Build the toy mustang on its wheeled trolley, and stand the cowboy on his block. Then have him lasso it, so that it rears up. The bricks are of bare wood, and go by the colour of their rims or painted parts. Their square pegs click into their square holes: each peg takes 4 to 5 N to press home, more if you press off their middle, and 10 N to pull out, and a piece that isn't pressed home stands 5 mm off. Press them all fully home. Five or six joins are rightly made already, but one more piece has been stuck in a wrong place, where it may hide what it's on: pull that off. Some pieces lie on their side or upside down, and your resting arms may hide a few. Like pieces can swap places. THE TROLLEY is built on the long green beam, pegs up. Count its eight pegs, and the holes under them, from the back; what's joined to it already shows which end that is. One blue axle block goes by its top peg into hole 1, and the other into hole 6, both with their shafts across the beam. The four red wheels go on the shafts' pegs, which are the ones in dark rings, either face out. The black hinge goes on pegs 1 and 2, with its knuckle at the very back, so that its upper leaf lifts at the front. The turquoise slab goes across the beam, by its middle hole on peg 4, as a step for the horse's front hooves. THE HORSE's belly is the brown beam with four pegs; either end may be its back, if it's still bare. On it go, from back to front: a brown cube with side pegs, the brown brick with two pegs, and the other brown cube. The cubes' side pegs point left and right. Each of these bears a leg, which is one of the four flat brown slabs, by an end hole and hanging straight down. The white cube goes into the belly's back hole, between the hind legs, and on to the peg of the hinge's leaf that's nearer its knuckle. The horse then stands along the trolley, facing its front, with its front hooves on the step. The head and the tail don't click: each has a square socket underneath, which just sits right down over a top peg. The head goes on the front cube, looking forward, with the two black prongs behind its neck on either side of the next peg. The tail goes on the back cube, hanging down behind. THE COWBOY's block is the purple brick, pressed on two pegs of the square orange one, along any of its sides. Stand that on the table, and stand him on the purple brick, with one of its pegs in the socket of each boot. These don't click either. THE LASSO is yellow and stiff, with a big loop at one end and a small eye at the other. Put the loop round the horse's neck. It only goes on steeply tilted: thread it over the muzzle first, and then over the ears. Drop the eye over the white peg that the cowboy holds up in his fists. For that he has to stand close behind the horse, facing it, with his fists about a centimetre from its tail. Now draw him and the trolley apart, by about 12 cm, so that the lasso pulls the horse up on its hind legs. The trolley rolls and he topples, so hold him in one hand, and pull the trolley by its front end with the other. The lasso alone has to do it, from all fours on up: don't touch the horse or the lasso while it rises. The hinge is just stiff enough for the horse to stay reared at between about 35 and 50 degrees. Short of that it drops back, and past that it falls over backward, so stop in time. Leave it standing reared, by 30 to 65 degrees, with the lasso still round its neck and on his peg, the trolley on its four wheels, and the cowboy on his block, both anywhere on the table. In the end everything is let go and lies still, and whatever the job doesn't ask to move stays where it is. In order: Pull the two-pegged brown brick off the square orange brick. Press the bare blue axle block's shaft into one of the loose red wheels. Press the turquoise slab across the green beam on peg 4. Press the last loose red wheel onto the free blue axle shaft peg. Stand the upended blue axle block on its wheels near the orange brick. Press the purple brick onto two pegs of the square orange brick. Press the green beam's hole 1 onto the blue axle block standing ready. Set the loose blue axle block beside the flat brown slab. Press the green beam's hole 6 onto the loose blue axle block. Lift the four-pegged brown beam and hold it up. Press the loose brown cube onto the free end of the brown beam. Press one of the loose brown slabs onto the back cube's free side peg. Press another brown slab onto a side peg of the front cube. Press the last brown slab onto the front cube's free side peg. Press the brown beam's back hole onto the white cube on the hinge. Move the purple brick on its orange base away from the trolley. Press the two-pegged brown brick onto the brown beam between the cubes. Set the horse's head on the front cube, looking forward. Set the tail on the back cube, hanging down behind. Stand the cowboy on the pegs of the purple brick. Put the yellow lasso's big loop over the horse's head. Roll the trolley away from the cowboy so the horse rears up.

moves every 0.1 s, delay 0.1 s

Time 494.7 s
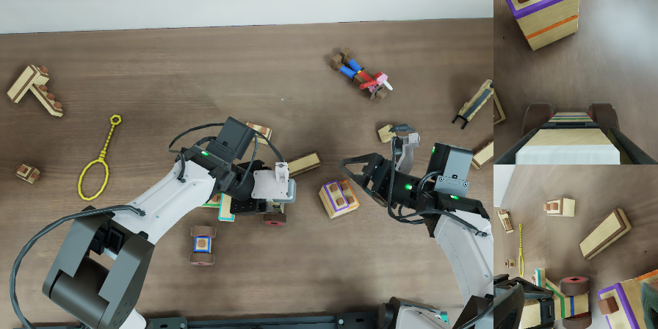C570 R550697320432555549557581487074 L513708307565576491490497401043

L485460513507501497500
L487452519510501495500
L482455514508497496500
L475460508504493498500
L478475501501486501511
